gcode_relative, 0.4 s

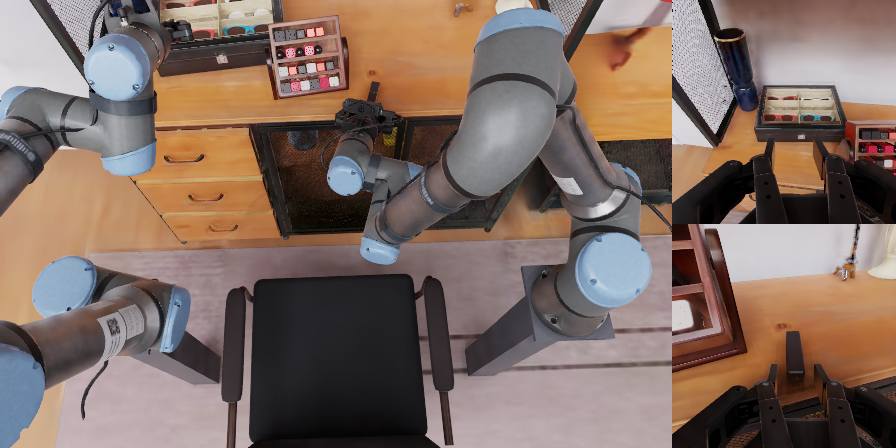R 496 -88 22, 88 -23 -42, -25 -97 0, 39. L 425 302 374, 81 10 -58, 12 -99 0, 40. Camera -280 -5 1078, 40 1 -91, -3 -100 -2

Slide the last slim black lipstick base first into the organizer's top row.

T1 G91 G1 X2.1 Y-1.1 Z-3.0 A-0.1 B-0.2 C0.1 S0.0
T2 G91 G1 X0.0 Y0.0 Z0.0 A0.0 B0.0 C0.0 S39.6
